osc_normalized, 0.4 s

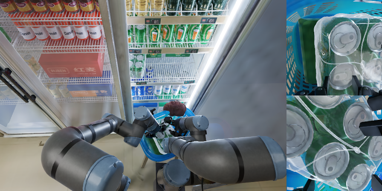R 312 -219 -65, 31 37 -88, 35 81 47, 88. L 240 -149 -48, -1 -37 -93, 43 -84 33, 41. Camera -135 -36 984, 54 0 -84, 3 -100 2

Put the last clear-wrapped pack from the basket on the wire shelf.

[0.002, 0.000, -0.023, 0.000, 0.000, 0.000, -1.00, 0.001, 0.002, -0.023, 0.000, 0.000, 0.000, 0.09]
